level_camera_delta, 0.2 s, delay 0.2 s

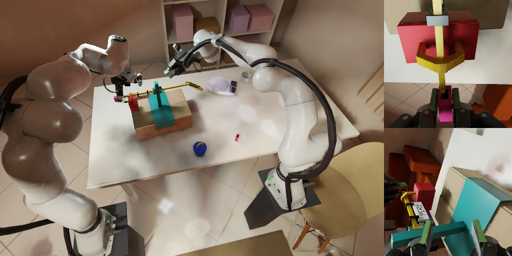R -141 813 981, -80 50 -34, 34 83 44, 50. L -393 813 786, -25 97 -8, 29 0 -96, 17. Camera 1084, 0 81 59, 100 0 0

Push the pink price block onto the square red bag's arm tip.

R500500500500500500501 L501498502500500500484
